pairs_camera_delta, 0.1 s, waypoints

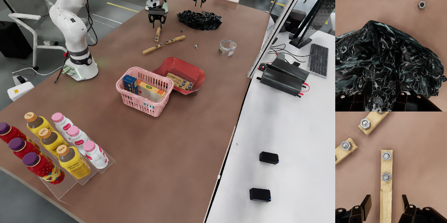R -84 -689 1462, -5 60 80, -100 -7 -1, 56. L 267 -926 1564, -7 59 80, -98 -17 5, 44. Camera 852, 6 -59 -80

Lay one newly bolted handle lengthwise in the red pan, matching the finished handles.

R: position x=+4 y=-5 z=+18 rotation rx=+0.6 ry=+0.8 rz=+2.6 grip=-1 | L: position x=-1 y=+0 z=+0 rotation rx=-0.1 ry=-0.1 rz=-0.6 grip=+1
